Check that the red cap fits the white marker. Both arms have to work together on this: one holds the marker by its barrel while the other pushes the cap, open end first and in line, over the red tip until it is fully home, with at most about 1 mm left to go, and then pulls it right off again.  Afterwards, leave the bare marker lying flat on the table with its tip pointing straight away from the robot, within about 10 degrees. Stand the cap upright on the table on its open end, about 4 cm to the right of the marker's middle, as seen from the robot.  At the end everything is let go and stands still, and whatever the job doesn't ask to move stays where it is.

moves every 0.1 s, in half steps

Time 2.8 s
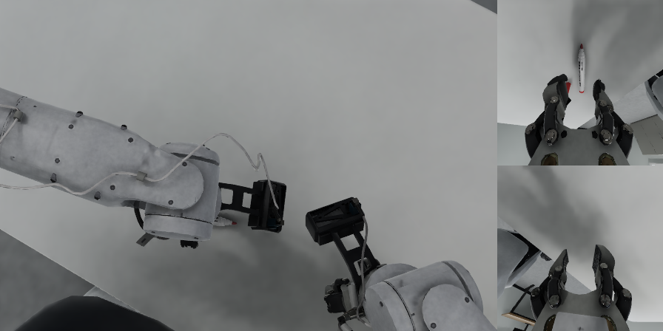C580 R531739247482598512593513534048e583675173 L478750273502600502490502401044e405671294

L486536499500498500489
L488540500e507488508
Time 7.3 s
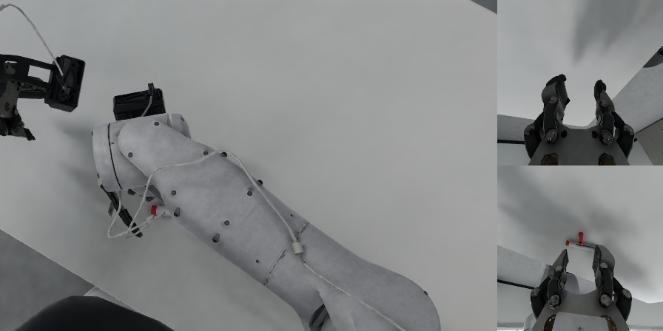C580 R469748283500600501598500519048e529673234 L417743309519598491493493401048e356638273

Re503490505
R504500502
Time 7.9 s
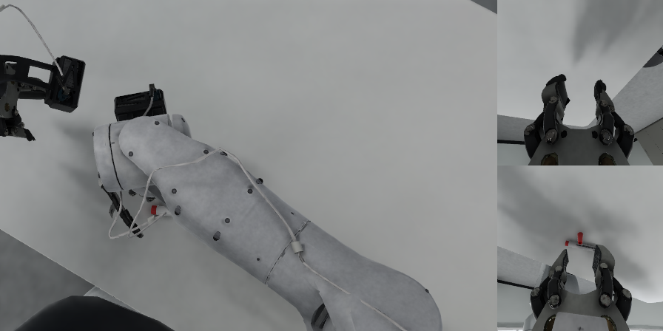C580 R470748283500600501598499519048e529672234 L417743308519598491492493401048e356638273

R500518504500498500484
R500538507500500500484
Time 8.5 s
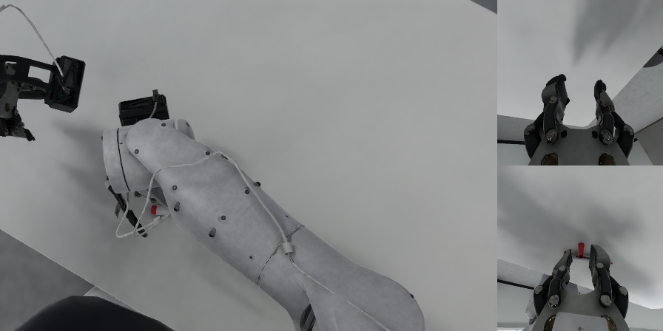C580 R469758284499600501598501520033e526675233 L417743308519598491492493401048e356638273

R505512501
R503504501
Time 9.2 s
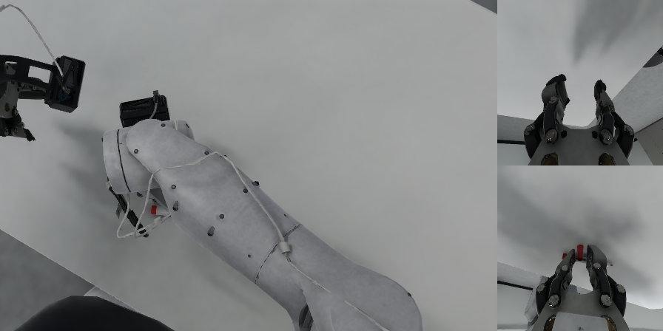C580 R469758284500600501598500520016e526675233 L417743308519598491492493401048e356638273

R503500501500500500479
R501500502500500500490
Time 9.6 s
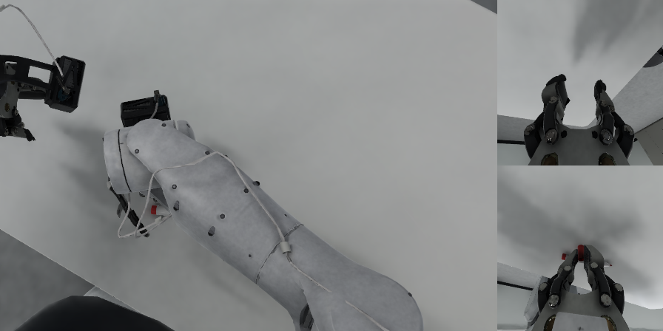C580 R470758284500600501598500520011e526674233 L417743308519598491492493401048e356638273

R510464501
R520428502
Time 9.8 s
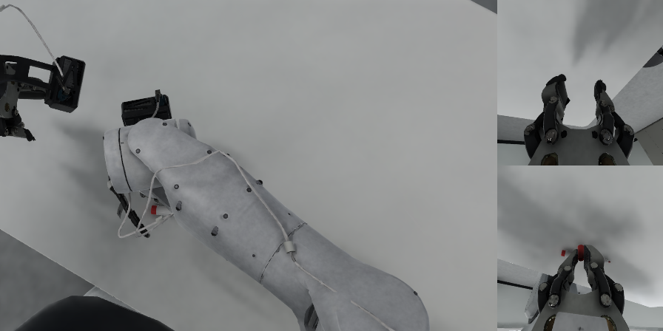C580 R471754283500600500598500520011e529673234 L417743308519598491492493401048e356638273

R548398511505510516490
R573390513507520531490
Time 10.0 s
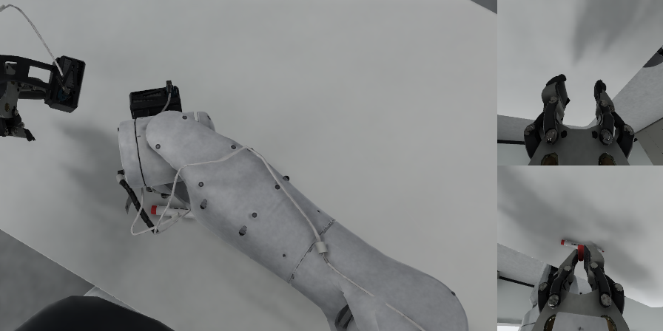C580 R476744284493600502599507515011e539670233 L417743308519598491492493401048e356638273

R601398517506526541490 L533504481501500502500
R601406514503526545490e636488428 L567508460502500503500
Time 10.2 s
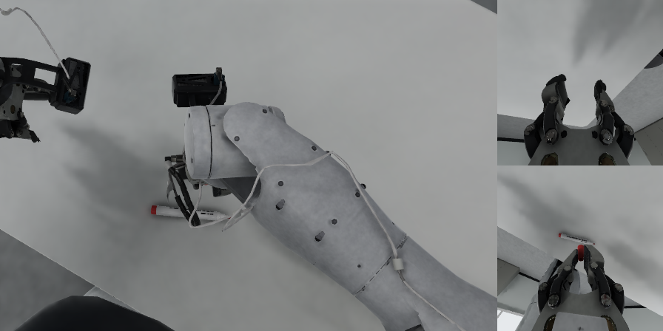C580 R485734285478597504597522507011e553669227 L421744307518598493494494400048e357639275

R609422514502528546490e618492420 L605510435503504505500
R612428517501528544490 L620512424505504509500
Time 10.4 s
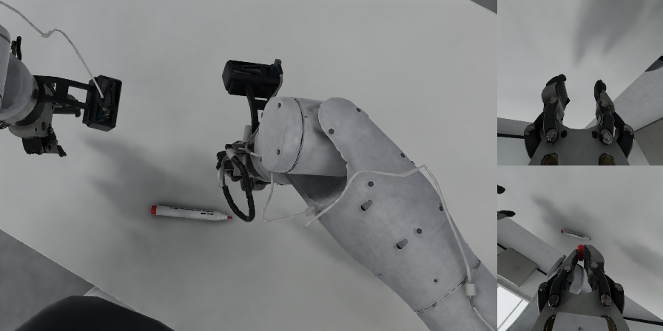C580 R496726287463592507593538498011e564668219 L431745301515599495494496400048e361643279

R603448513499524538490 L629510416503504510500
R590462509496520533490 L627512417503504510500
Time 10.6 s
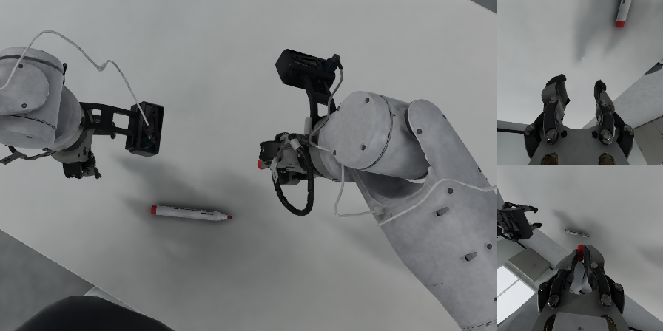C580 R506721288451587510587549491011e570669212 L444746293511599497494498400048e369649286

R566478505495514524490 L627512420503504510500
R553488508498510515490 L625512421503504510500e622586544
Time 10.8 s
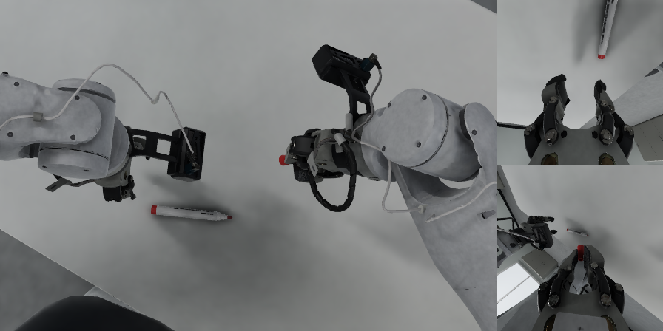C580 R512719289446583511582555487011e573669209 L456747286507600499493499400048e380656291

R524496502498504508490e515484491 L609514433505502509500e618574530
R510500501e512478497 L595514441504500507500
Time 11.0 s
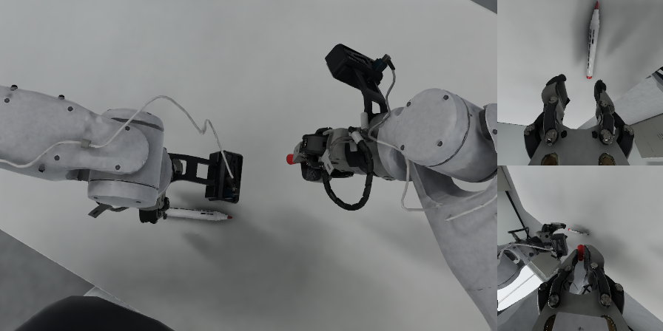C580 R514718289443582511580558485011e574668208 L465748281505600500493501400048e390662294

R504502500 L564512459504500507500
L546510472
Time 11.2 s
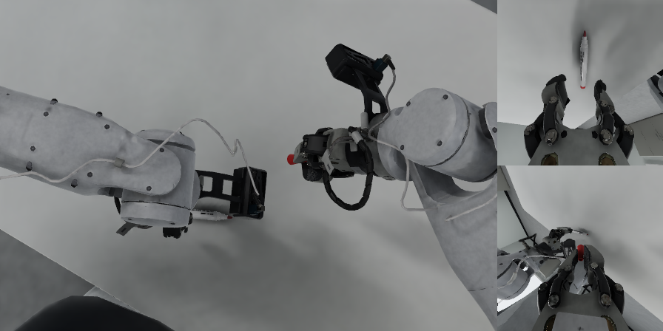C580 R514719289444582511581557485011e575667208 L473750276502600502493502400048e400667295

L521506488e536498509
L506502494e519490508
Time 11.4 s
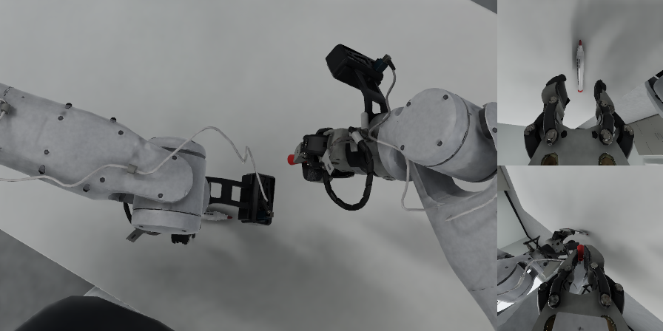C580 R514719289444582511581557485011e575667208 L475750274502600502493502400048e403667296

hold
hold
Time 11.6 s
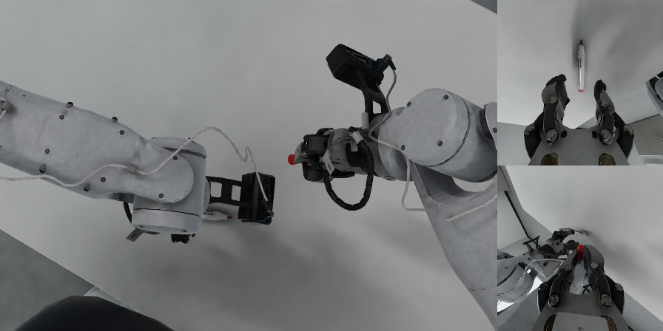C580 R514719289444582511581557485011e575667208 L475750274502600502493502400048e403666296

hold
hold
L498518501499500503485
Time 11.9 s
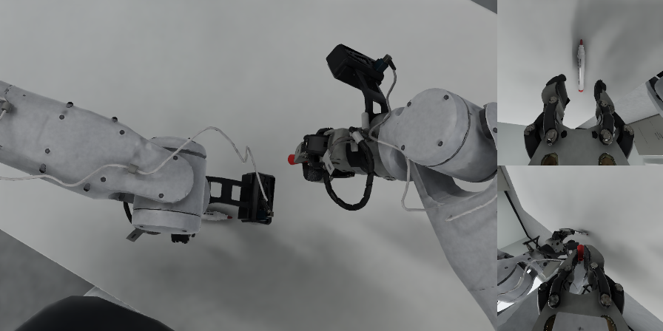C580 R514719289444582511581557485011e575667208 L475751275502600502493502400046e404666296

L497536502499500503485
L495544499500500500490
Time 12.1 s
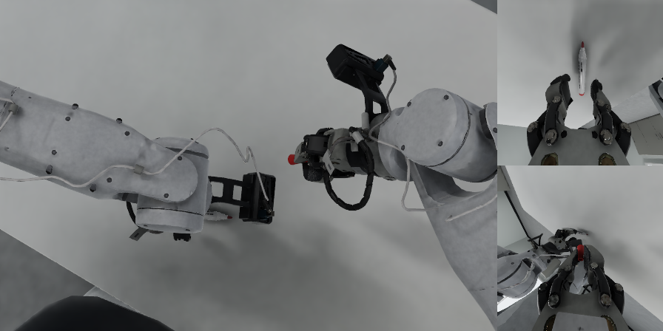C580 R514719289444582511581557485011e575667208 L475754275501600502493502400035e404667296

L495540496
L495530496e514496503
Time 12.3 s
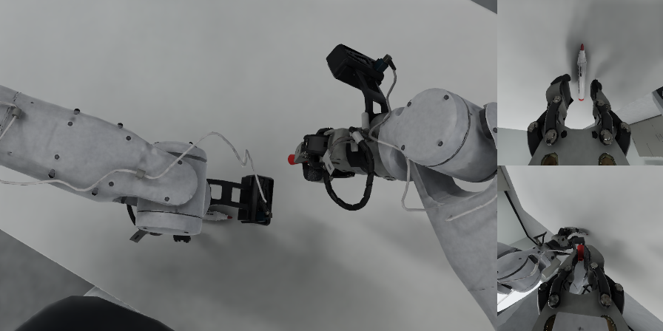C580 R514719289444582511581557485011e575667208 L475758274502600502493502400034e405668295

L497524499e516490507
L499510505
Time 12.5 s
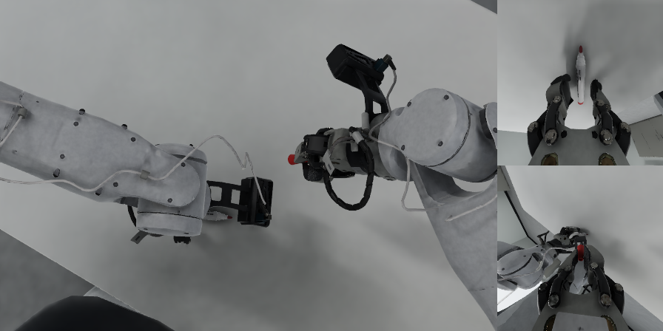C580 R514719289444582511581557485011e575667208 L475760274502600502493502400034e406667296

hold
hold
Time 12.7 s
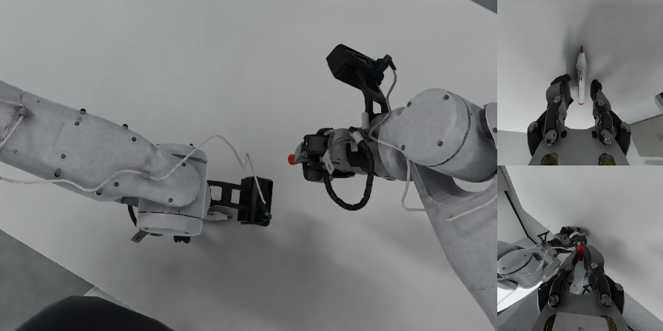C580 R514719289444582511581557485011e575667208 L475760275502600502493502400034e406667296

hold
hold
L499500498500500500467
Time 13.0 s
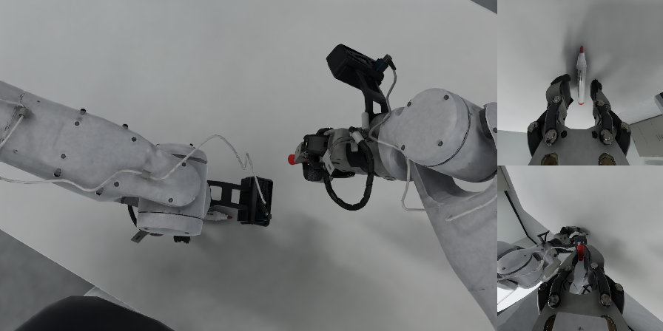C580 R514719289444582511581557485011e575667208 L475760275502600502493502400028e406667296

L500500500500500500467
L500500500500500500479
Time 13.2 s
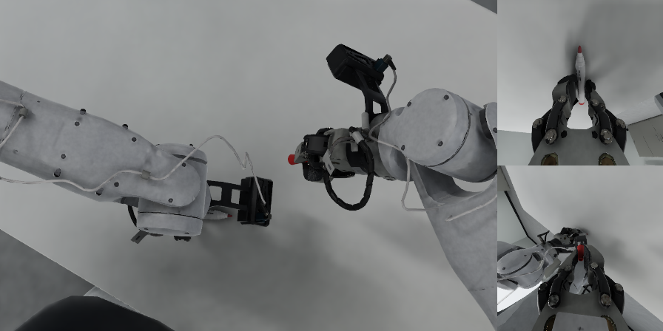C580 R514719289444582511581557485011e575667208 L475760275502600502493502400013e406667296

L500500500500500500489
L500500500500500500489
L500500500500500500489
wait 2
L504468507
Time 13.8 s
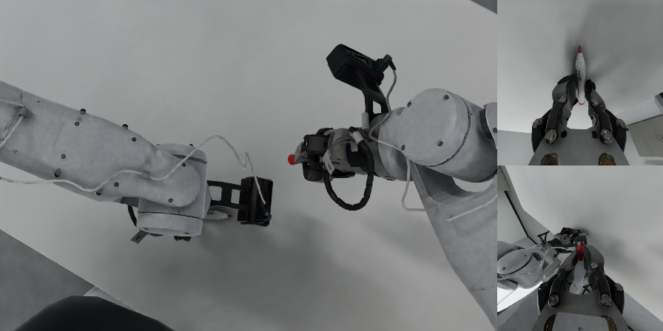C580 R514719289444582511581557485011e575667208 L475760275502600502493502400013e406667296

L508436516498502497490
L525424541497504467490
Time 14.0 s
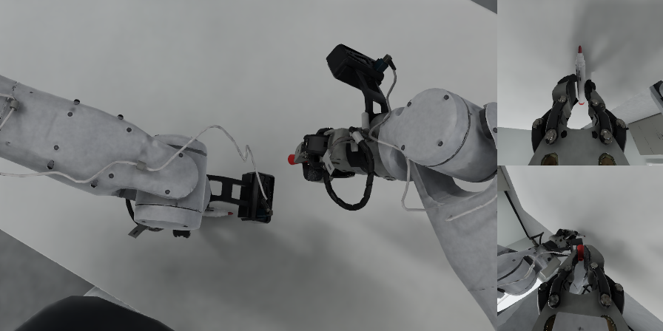C580 R514719289444582511581557485011e575667208 L475755275502600501492501400013e405665297

L534430557493504441490
Re505484501 L528448562491502433490
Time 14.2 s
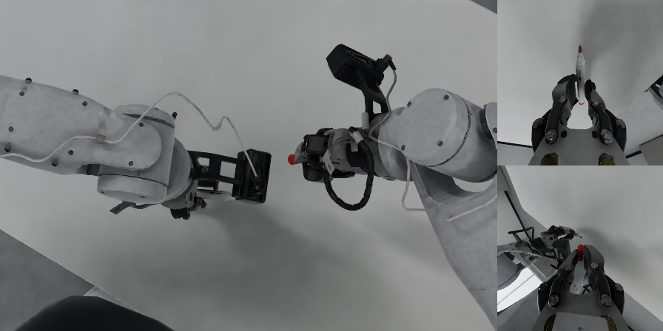C580 R514719289443582511580558485011e575666208 L481746282529596497489500401013e391659295

Re507482500 L527460561491504433490
L520472558491502438490
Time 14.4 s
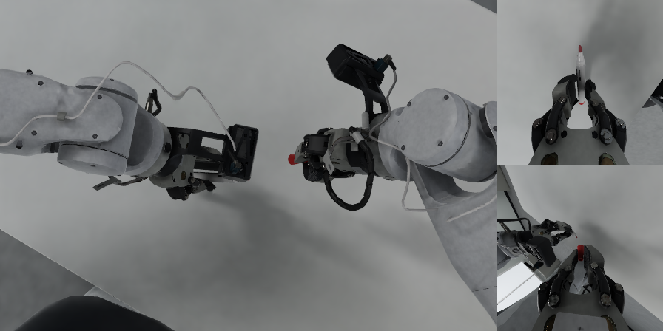C580 R514719289444582511581557485011e575665208 L484742287552585492486499401013e381657292

L521478559492502440490
R481488511 L518486550493502449490
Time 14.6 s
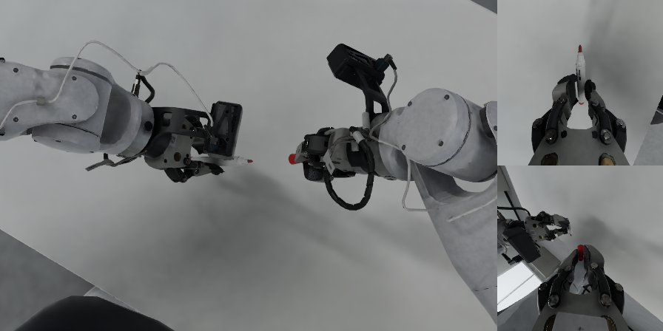C580 R514718289444582511581557485011e575665209 L487740292569572489484499401013e377656290

R464478526 L513490541493500457490
R451480531 L512488528497498472490
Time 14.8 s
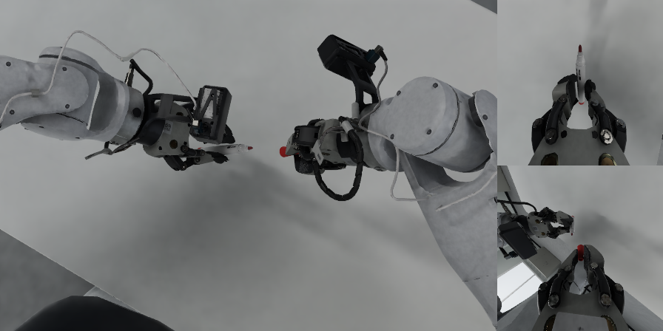C580 R510716292444582511581557485011e573664212 L489738295578561487484500401013e376657289

R450494530 L511490522500498484490
R460510519 L509492511499500491490
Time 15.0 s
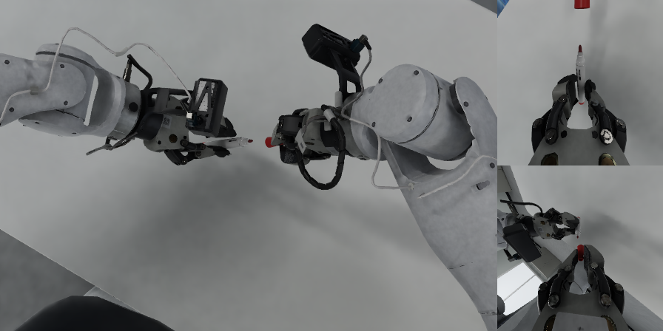C580 R506716294444582511581557485011e570664215 L490737297581557487484500401013e376658288

R473518509 L503498505
R488516503e499494505
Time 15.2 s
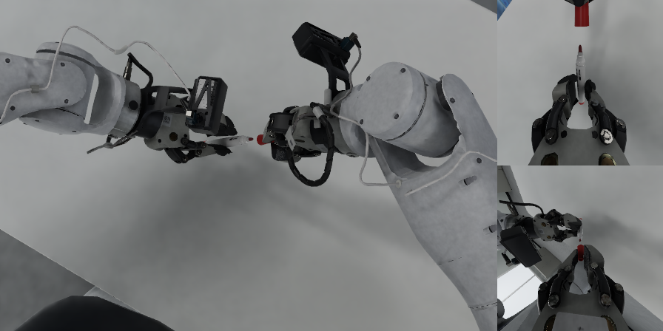C580 R504718295444582511580558485011e569665216 L490737297581557487484500401013e376658288

R495508499e502490503
hold
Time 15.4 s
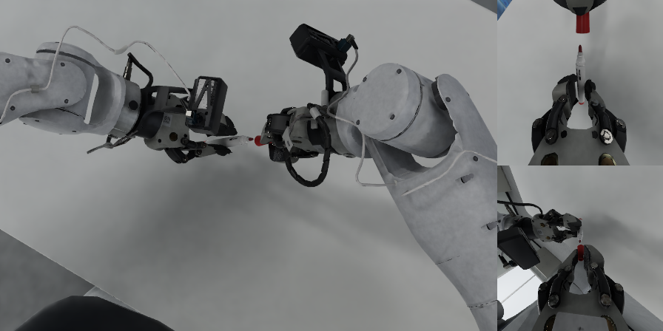C580 R503719295444582511581557485011e569664216 L490737297581556487484500401013e376658288

hold
hold
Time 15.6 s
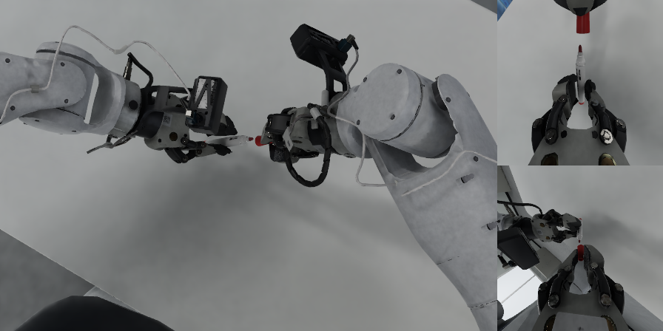C580 R503719295444582511581557485011e569664216 L490737297582556487484500401013e376658288

hold
hold
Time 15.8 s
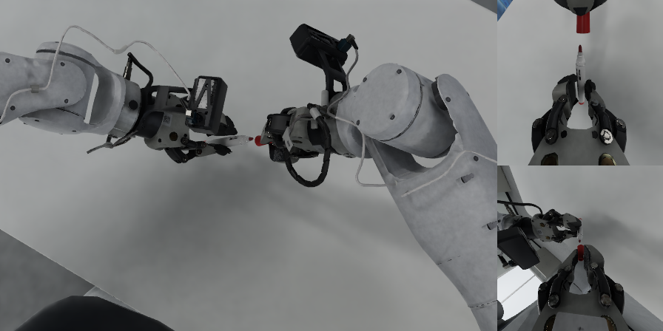C580 R503719295444582511581557485011e569664217 L490737297582556487484500401013e376658288

hold
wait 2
R496504505
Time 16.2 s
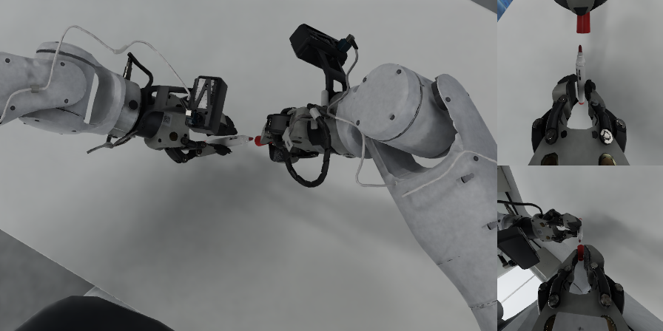C580 R503719295444582511581557485011e569664217 L490737297582556487484500401013e376658288

R492508510
R489516509
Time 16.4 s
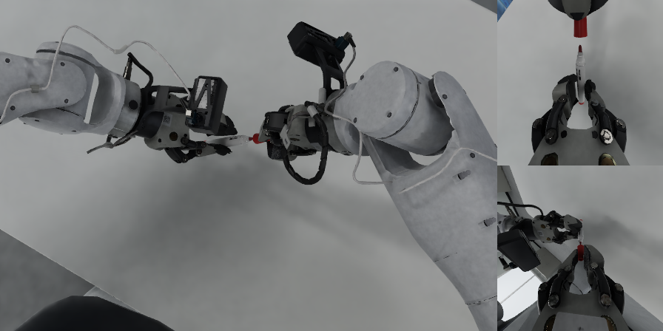C580 R502719296444582511581557485011e568664217 L490737297582556487484500401013e376658288

R487520505
R487524501
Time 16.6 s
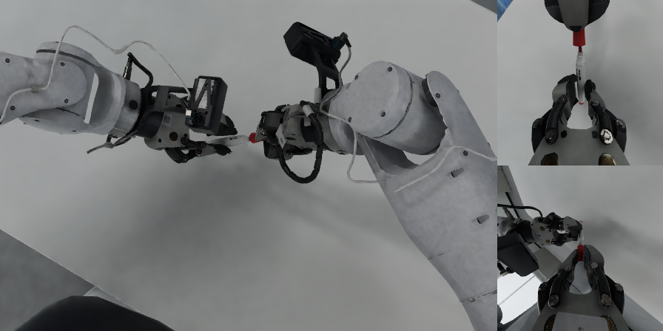C580 R501721296444582511581557485011e567664218 L490737297582556487484500401013e376658288

R485522502
R487524501
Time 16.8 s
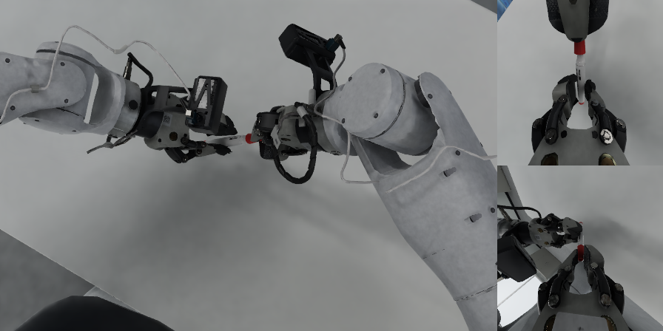C580 R500723297444582511581557485011e566666218 L490737298582556487484500401013e376658288

R485522502
R487524501
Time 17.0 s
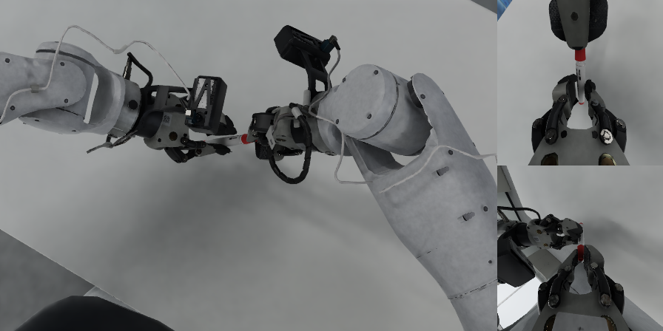C580 R498725297444582511580558485011e565666219 L490738298582557487484500401013e376658288

R487524501
R489520502
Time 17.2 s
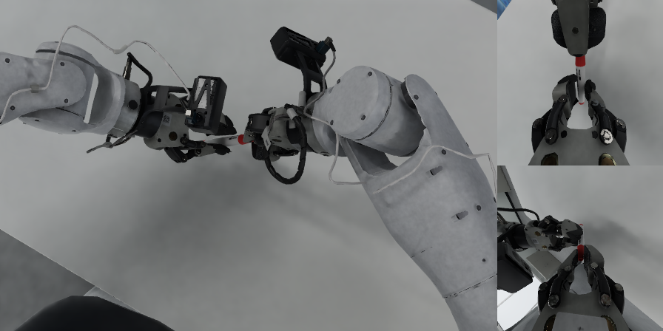C580 R498726297444582512580558485011e565667219 L490738298581557487484500401013e376658288

R491518501 L502496499
R493514500 L505494497
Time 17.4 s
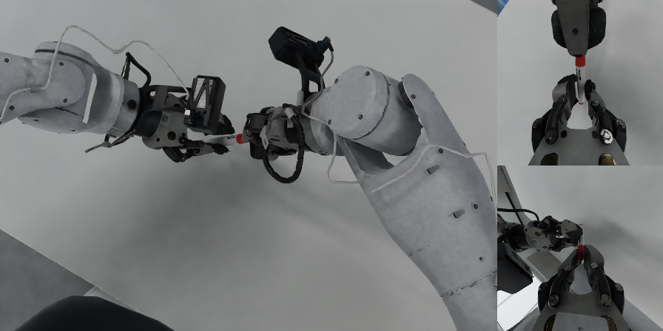C580 R497727298443582512580558485011e564668220 L489738298581558488485500401013e376658288

R496512498 L507492496
R496510498 L507492496
R496510498 L507492496
R496510498 L509490495
R496508498 L509490495
R496508498 L507490496
R496510498 L507490496
R502500496 L509490495
R509492495 L509490495
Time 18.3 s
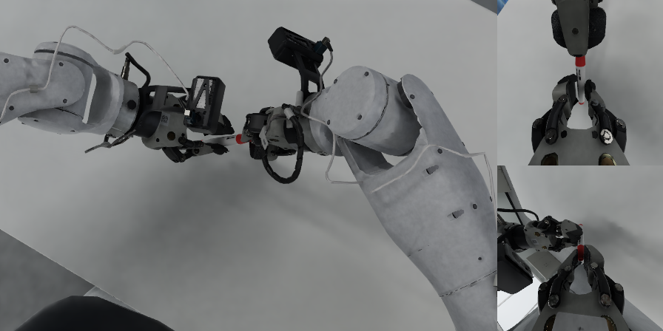C580 R497726297444582511580558485011e564667219 L489738298581557487485500401013e376658288

R518480494 L507492496
R524472497 L504496500
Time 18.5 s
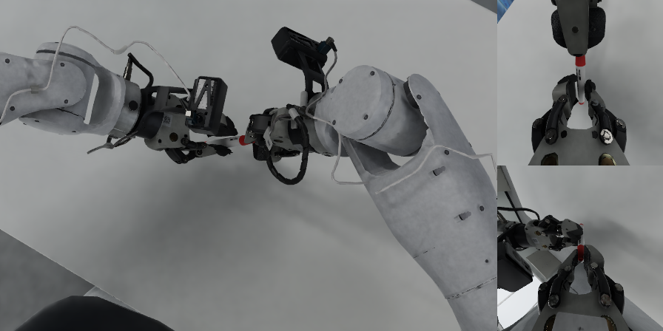C580 R498725297443582511580558486011e565667219 L490737297582556487484500401013e376658288

R533460497
R537450496 L491510505
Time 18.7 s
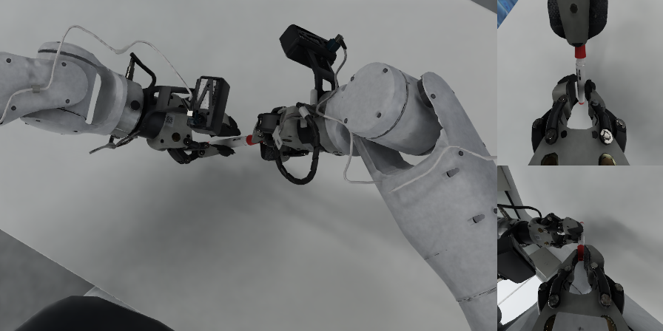C580 R500722296443582511580558486011e567665218 L491736297582555486484500401013e376658289

R544472492504500479490 L488522507490490518490
R542498484508496458490 L490528506480482528490
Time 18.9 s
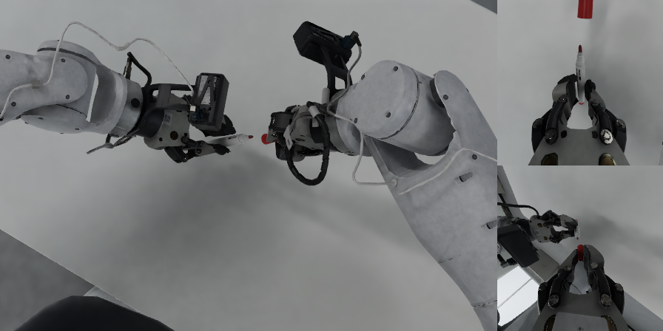C580 R506718295452587512586549486011e570661217 L489739298578562488489493401013e377658289

R530530480507492454490 L497524507471470538490
R523550479506492459490 L501520509467462546490
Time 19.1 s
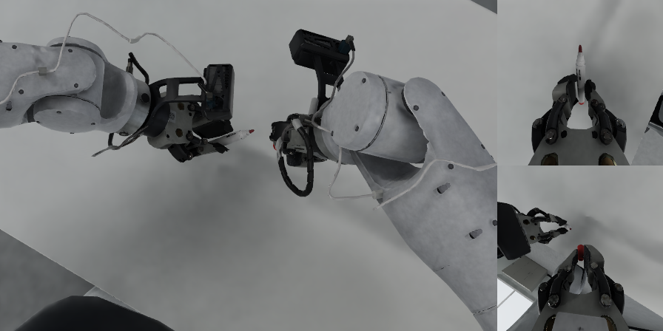C580 R510722293466593514593535489011e570658218 L488743299569572489505481402013e379658290

R514550480503494470490 L501514506469458546490
R509538483501494478490 L502512508472454547490
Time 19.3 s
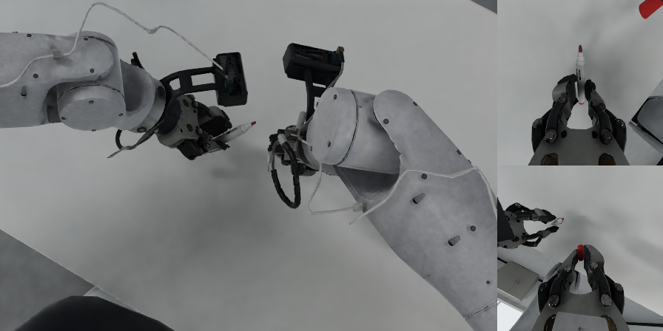C580 R511727291475596514596526491011e570658218 L487745299556582491525473407013e383659292

R505520492501498490490 L501514506475450548490
R501506497 L503514510479448547490
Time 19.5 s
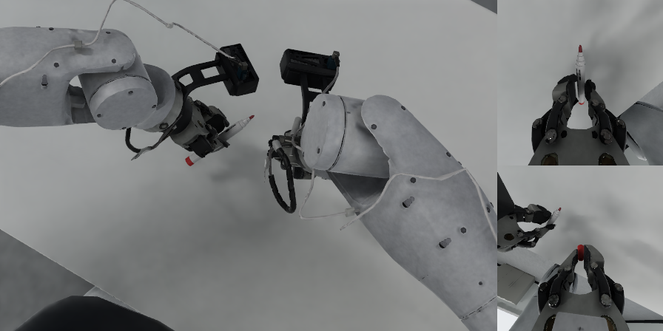C580 R512728291478596514597524492011e570658218 L486747300542591493547471417013e388660294

L502516508484448544490e563528511
L502518508488450542490e566530509
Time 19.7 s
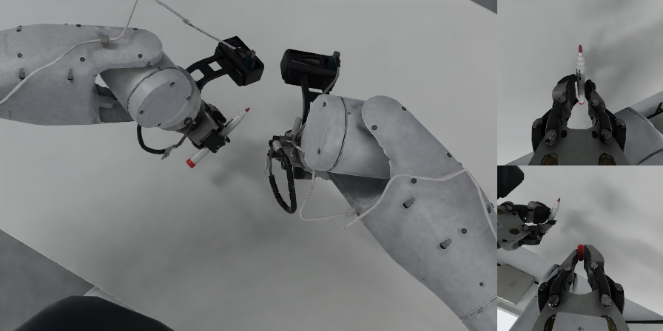C580 R512728291478596514597524492011e570658218 L486748301531595495562476426013e393662295

L504526502491454536490
L502530503495460531490
